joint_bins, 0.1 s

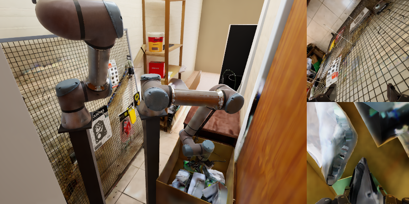R joints -187 -188 -108 24 105 -115, -102 -540 -299, 28 1 -96, -30 95 -8, 50. L joints -75 -53 -112 -76 83 14, 372 140 625, 50 0 -87, 0 100 0, 87. Camera -841 14 720, 85 -25 -46, -28 -96 0

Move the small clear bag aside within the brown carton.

128 130 126 128 129 128 255 128 128 128 128 128 128 255
